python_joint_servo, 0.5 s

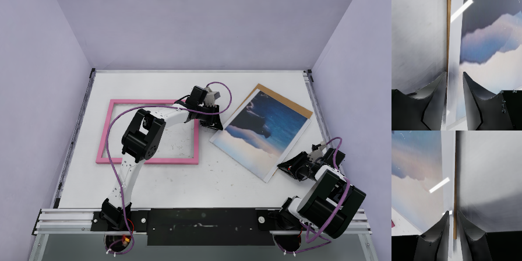R joints -40 72 20 -16 -41 12, 214 -333 18, 65 31 -70, -44 -60 -67, 10. L joints -34 134 96 -11 34 -24, 400 -83 22, 16 -76 -63, -45 -62 64, 20. Camera -156 28 934, 51 0 -86, 0 -100 0
right.servo_j([-0.692, 1.257, 0.351, -0.271, -0.718, 0.214])
right.gripper.move(0.010)
left.servo_j([-0.588, 2.333, 1.683, -0.185, 0.591, -0.412])
left.gripper.move(0.020)

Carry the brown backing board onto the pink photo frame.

right.servo_j([-0.759, 1.521, 0.547, -0.493, -0.893, -0.175])
right.gripper.move(0.008)
left.servo_j([-0.699, 2.144, 1.348, -0.029, 0.508, -0.640])
